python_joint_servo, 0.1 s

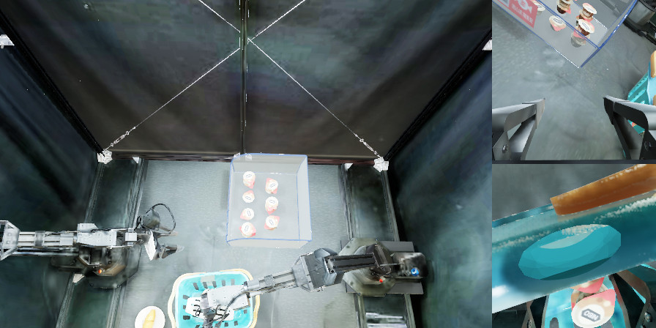R joints 14 46 -35 6 66 -69, -171 96 25, -15 16 -98, 14 98 14, 48. L joints 11 -47 78 6 2 -36, 49 215 115, 15 -83 -53, -79 -42 43, 62. Camera -221 -13 1238, 46 0 -89, 3 -100 1
right.servo_j([0.248, 0.805, -0.605, 0.112, 1.160, -1.211])
right.gripper.move(0.048)
left.servo_j([0.195, -0.827, 1.358, 0.102, 0.029, -0.634])
left.gripper.move(0.062)

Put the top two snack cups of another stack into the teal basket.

right.servo_j([0.248, 0.793, -0.648, 0.111, 1.219, -1.207])
right.gripper.move(0.049)
